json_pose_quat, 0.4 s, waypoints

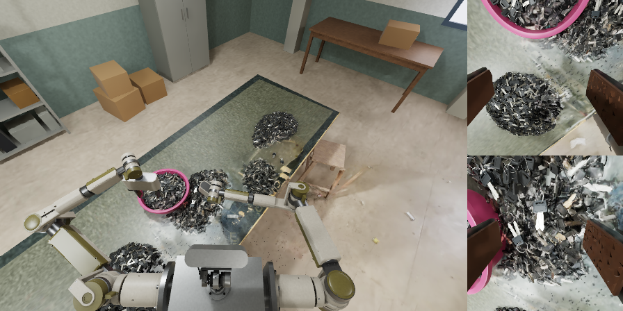R 515 104 160, 25 23 -94, -48 -82 -32, 73. L 415 374 372, 1 2 -100, -1 -100 -2, 84. Camera -97 -32 1324, 63 -1 -78, 1 -100 2
{"right": {"position": [0.515, 0.104, 0.160], "rotation": [0.144, -0.949, 0.266, -0.089], "gripper": 0.073}, "left": {"position": [0.415, 0.374, 0.372], "rotation": [0.011, -1.000, 0.005, -0.006], "gripper": 0.084}}

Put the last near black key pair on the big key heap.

{"right": {"position": [0.509, 0.094, 0.180], "rotation": [0.143, -0.949, 0.264, -0.092], "gripper": 0.071}}
